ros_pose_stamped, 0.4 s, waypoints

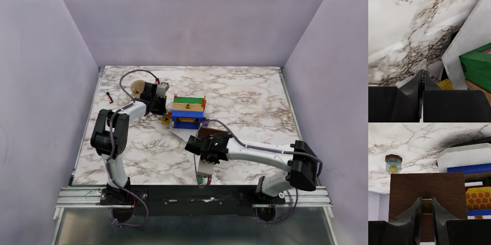R 208 -79 131, 45 -6 -89, 20 98 3, 14. L 431 140 38, 53 -41 -74, -39 -89 22, 0. Camera -162 46 951, 50 -1 -87, -1 -100 1
right_pose: {position: {x: 0.2081, y: -0.0792, z: 0.1307}, orientation: {x: 0.100, y: 0.968, z: -0.006, w: 0.232}}
right_gripper: {position: 0.0140}
left_pose: {position: {x: 0.4310, y: 0.1399, z: 0.0382}, orientation: {x: 0.920, y: -0.154, z: 0.318, w: 0.171}}
left_gripper: {position: 0.0000}

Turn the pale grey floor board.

right_pose: {position: {x: 0.2183, y: -0.0357, z: 0.1255}, orientation: {x: 0.087, y: 0.966, z: -0.015, w: 0.244}}
right_gripper: {position: 0.0000}
left_pose: {position: {x: 0.4441, y: 0.1447, z: 0.0689}, orientation: {x: 0.919, y: -0.155, z: 0.319, w: 0.173}}
